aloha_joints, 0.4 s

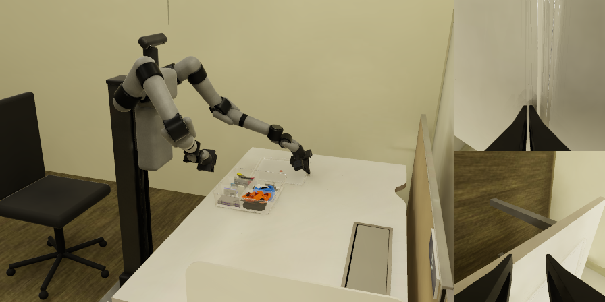R joints -48 17 -111 -103 -53 17 -15, 177 176 51, 5 72 -69, -2 69 72, 31. L joints -22 29 -17 -69 -59 11 -49, 586 369 17, 44 18 -88, -89 -5 -46, 2. Camera 943 -1638 850, -34 88 -34, 93 36 0
[-0.376, 0.505, -0.303, -1.199, -1.022, 0.189, -0.850, 0.03, -0.846, 0.296, -1.934, -1.805, -0.931, 0.300, -0.254, 0.34]

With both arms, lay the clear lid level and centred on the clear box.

[-0.359, 0.513, -0.303, -1.218, -1.014, 0.194, -0.840, 0.03, -0.846, 0.296, -1.934, -1.805, -0.931, 0.300, -0.254, 0.35]
